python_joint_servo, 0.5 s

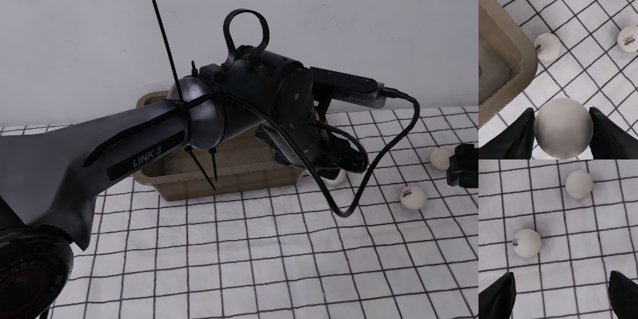R joints -1 87 -52 0 30 1, 364 -304 130, 47 -1 -88, -3 -100 0, 68. L joints -44 122 -106 -4 47 -9, 392 -90 133, 33 -36 -87, -56 -82 12, 39. Camera 19 16 544, 69 1 -73, -2 -100 -4
right.servo_j([-0.023, 1.518, -0.913, -0.007, 0.526, 0.022])
right.gripper.move(0.068)
left.servo_j([-0.764, 2.121, -1.853, -0.073, 0.821, -0.157])
left.gripper.move(0.039)

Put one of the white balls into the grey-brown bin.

right.servo_j([-0.067, 2.022, -1.508, -0.008, 0.785, 0.004])
right.gripper.move(0.063)
left.servo_j([-0.589, 2.316, -2.249, -0.145, 0.939, 0.000])
left.gripper.move(0.034)
